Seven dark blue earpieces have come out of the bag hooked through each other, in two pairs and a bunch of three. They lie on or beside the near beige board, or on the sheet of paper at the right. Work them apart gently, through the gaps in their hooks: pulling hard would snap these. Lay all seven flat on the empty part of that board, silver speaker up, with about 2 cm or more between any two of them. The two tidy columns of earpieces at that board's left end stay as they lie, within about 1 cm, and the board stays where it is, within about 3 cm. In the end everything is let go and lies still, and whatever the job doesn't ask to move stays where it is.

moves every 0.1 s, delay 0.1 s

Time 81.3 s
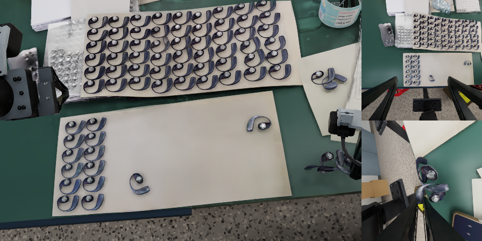C564 R547670290453579461523553581014 L417611316499588547600499503098

R486507506507491493500
R486506508508491493500
R486505510509490493500
R485507510509490494500
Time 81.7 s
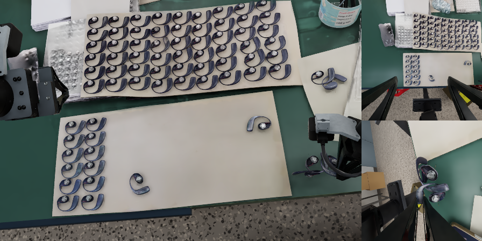C564 R542671290461582458515550585014 L417611316499588547600499503098

R485508510508490494500
R485509510508490494500
R484510510507490494500
R484510511507491494500
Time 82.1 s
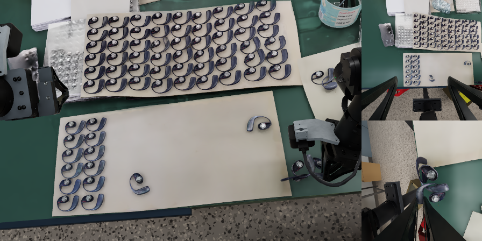C564 R536672290470585456505547588014 L417611316499588547600499503098

R484510511507491495500
R484509512508491495500
R483508512509490496500
R482508512509490496500
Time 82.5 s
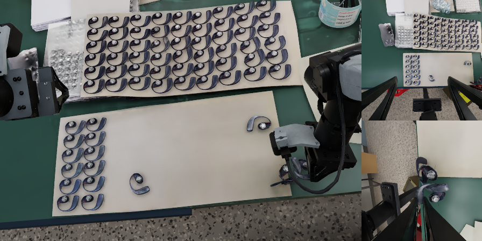C564 R530674290479587456496545589014 L417611316499588547600499503098

R482508512509490496500
R481508512510490496500
R481508512510490497500
R481508513510490497500
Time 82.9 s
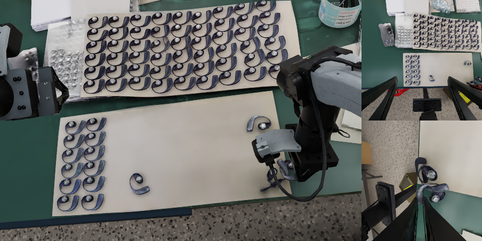C564 R524675291488590458484540590014 L417611316499588547600499503098

R481508514510490498500
R480509515511490497500
R480509515512490497500
R480509518514492496500
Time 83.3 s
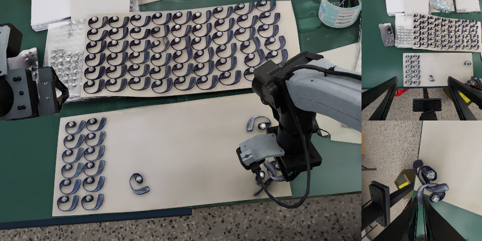C564 R519676292494592461475536590014 L417611316499588547600499503098

R481509520516494495500
R481508522518496495500
R481507523520497495500
R480507524520498495500
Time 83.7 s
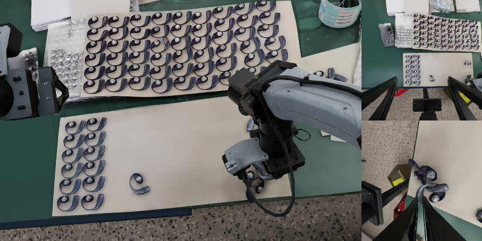C564 R513678295503596472468527591014 L417611316499588547600499503098

R479507524521498495500
R479506525521498495500
R479505525521498496500
R479504525521498497500
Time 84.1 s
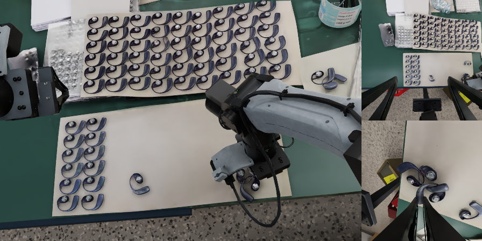C564 R509680297511598486464517592014 L417611316499588547600499503098

R480503524519499497500
R482502522517499498500
R486501520514500500500
R487501517513500501500
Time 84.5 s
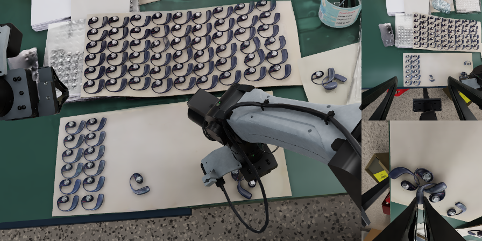C564 R505680300516599498462508592014 L417611316499588547600499503098

R486500515512500501500
R483501514512499501500
R481501514512499501500
R483501514511499501500
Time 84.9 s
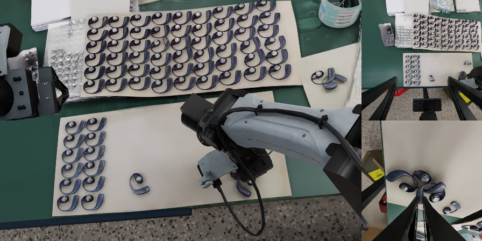C564 R504681301518598503460505592014 L417611316499588547600499503098

R486500514510500502500
R489500513508501503500
R490500512508501503500
R490500511507501503500
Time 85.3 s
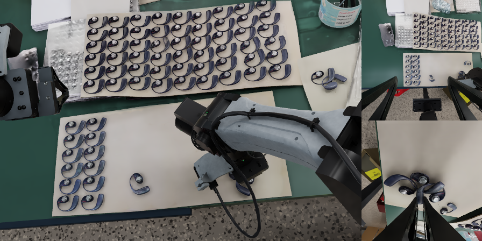C564 R502681302519598506459503591014 L417611316499588547600499503098

R490500511507501503500
R492500509506501503500
R494500507504501503500
R496500504
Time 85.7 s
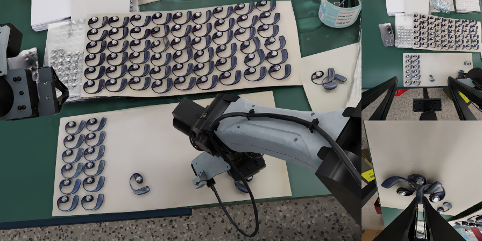C564 R500681304517598510460498592014 L417611316499588547600499503098

R498500501
hold
hold
hold
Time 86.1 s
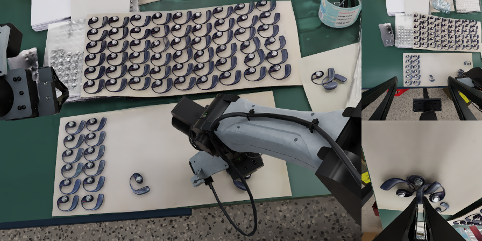C564 R500681305516598512460495592014 L417611316499588547600499503098

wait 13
R503497499
R504494498501500501500
R504493498
R500493500504500502500
R495494503507500502500
R492496504509501502500
R490497507511502503500
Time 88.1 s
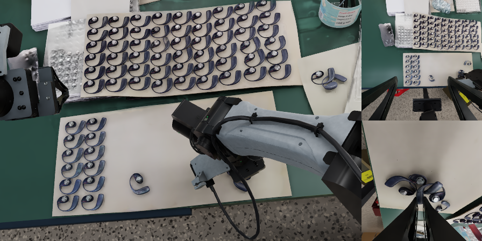C564 R500680304516598514460494591014 L417611316499588547600499503098

R491499508510502503500
R491500508510502503500
R491502507509502502500
R491503506509502502500
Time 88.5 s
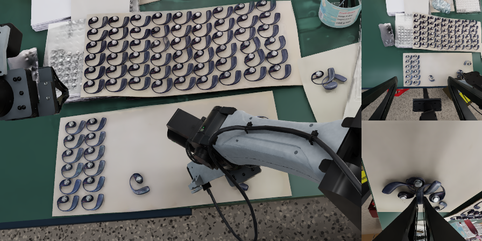C564 R498681304516596522460486590014 L417611316499588547600499503098

R492504505508502501500
R492504506509502501500
R491504506509502501500
R490505506510502501500
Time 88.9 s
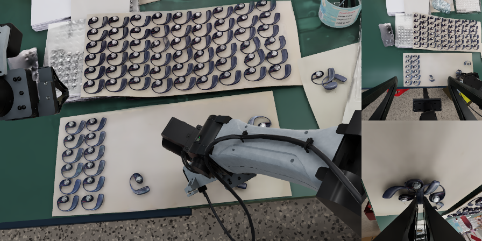C564 R495681304515595527460481589014 L417611316499588547600499503098

R491506506509502501500
R491506506509502501500
R491505507510502501500
R490503507510502501500
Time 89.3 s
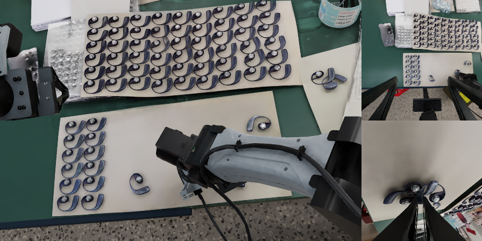C564 R493681304514593534460474588014 L417611316499588547600499503098

R490503507510502501500
R492503507508502501500
R492502508508502501500
R491501508508502502500
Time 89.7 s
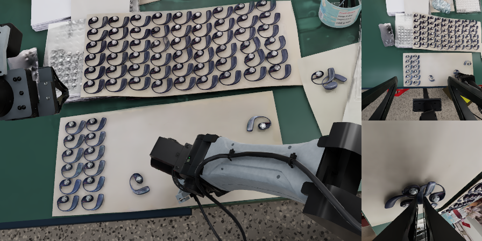C564 R490682305514590541460468586014 L417611316499588547600499503098

R489501508509501502500
R487500508509501503500
R487500509509501503500
R488499509509502503500
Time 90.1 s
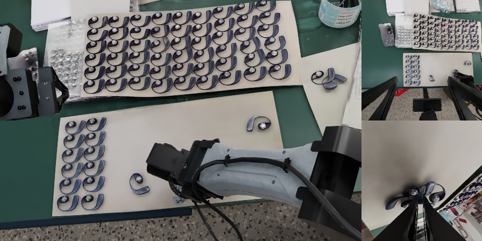C564 R488681305513587547460462583014 L417611316499588547600499503098

R488500508509501502500
R486500508510501501500
R485500508510500501500
R484499508510500502500
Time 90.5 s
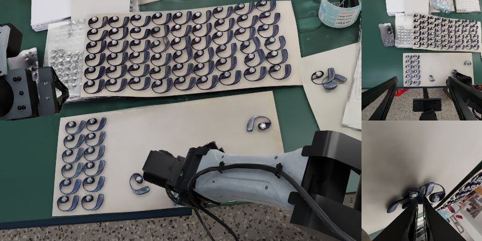C564 R486682305514584552458457580014 L417611316499588547600499503098

R489500510505498500500
R493500511501496498500
R496501513498494496500
R497501511498494496500
